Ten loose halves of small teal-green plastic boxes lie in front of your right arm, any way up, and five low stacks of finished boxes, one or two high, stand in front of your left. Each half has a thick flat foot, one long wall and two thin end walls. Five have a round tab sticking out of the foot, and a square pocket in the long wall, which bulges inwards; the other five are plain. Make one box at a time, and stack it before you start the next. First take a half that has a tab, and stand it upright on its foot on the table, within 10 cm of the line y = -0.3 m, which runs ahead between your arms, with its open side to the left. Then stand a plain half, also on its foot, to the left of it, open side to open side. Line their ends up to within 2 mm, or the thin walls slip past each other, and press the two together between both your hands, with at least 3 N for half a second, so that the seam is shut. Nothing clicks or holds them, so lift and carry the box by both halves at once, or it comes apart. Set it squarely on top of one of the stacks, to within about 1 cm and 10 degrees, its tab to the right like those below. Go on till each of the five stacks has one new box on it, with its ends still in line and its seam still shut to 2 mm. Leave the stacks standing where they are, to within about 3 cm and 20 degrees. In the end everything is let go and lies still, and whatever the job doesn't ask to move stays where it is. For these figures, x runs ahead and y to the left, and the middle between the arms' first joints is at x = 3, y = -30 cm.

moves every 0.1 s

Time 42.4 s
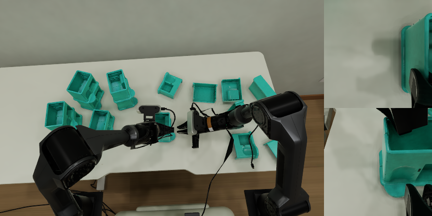C567 R508702308415552499500502600013 L483700310499594535600501502002

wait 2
R494500500 L500500500500500500514
R488500500 L499500500500500500508
R485500501
R485499505
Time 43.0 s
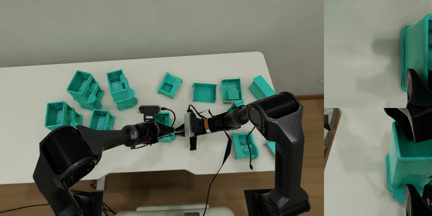C567 R504702306414552496497503600013 L483700310499594535600501502010

R488499508 L501500500
R491499510 L502500500
R493500510502502499500 L504500500
R493500510 L506500500
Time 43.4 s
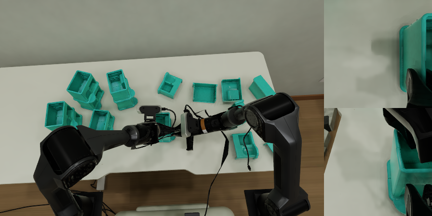C567 R502702306414551495497503600013 L484700310499593535600501501010

R494500509 L506500500
R494500509 L506500500
R494500509 L506499500
R494499509 L506499500
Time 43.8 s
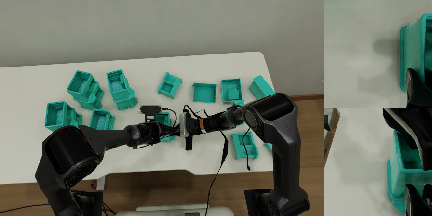C567 R501703306415552496497503600013 L483701310497593535600503502010

R495499509 L507499500
R495498508 L507499500
R495498508 L507499500
R496498508 L507499500
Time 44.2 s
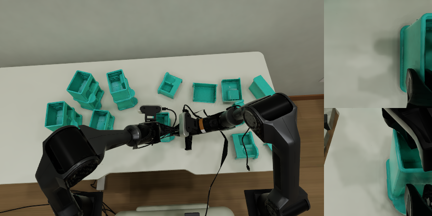C567 R501703306415553496498503600013 L483701310496593535600503503010

R496498507 L507499500
R497498506 L508499500
R497497504 L508499500
R497497503 L507499499
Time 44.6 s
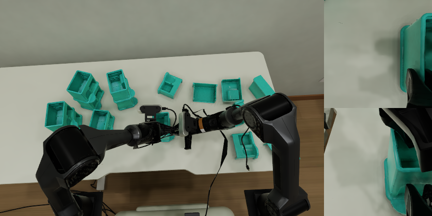C567 R500703307415553497498503600012 L483701310495593535600504503010

R497497503 L508499499500501497500
R497497503 L507499499
R498497503 L503499499
R499497503 L499499499
R500497503 L498499499
R501497503 L497499499
R502497503 L497499499
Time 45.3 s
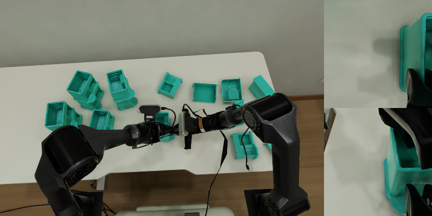C567 R500703307415553497498502600012 L483701310497594535600502504010

R503497502 L496499499
R504497502 L495500499
R505497503 L494500499
R509497503 L494496499500501500530
